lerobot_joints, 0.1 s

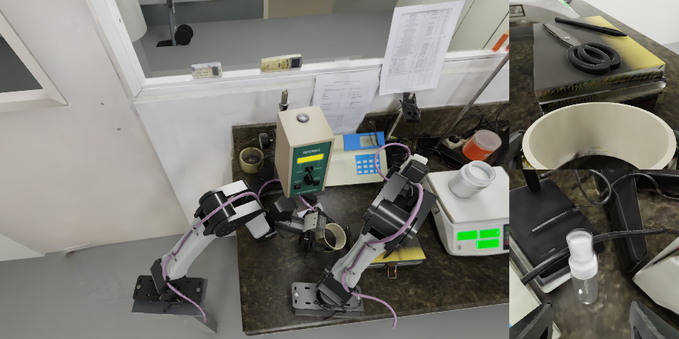R joints -38 108 51 26 -5 -3, 396 -521 102, 72 -46 -52, -53 -85 1, 45. L joints -57 134 55 65 43 10, 180 -252 64, -18 -97 -17, -98 18 -1, 85. Camera -171 -42 927, 57 4 -82, 5 -100 -1
{"right_j1.pos": -37.9, "right_j2.pos": 107.7, "right_j3.pos": 50.6, "right_j4.pos": 25.8, "right_j5.pos": -4.7, "right_j6.pos": -3.5, "right_grip.pos": 50, "left_j1.pos": -56.9, "left_j2.pos": 134.2, "left_j3.pos": 55.4, "left_j4.pos": 65.2, "left_j5.pos": 42.9, "left_j6.pos": 9.8, "left_grip.pos": 95}

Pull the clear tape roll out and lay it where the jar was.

{"right_j1.pos": -37.8, "right_j2.pos": 108.6, "right_j3.pos": 51.8, "right_j4.pos": 27.0, "right_j5.pos": -6.5, "right_j6.pos": -4.1, "right_grip.pos": 51, "left_j1.pos": -57.0, "left_j2.pos": 137.2, "left_j3.pos": 55.9, "left_j4.pos": 69.3, "left_j5.pos": 45.4, "left_j6.pos": 8.7, "left_grip.pos": 80}
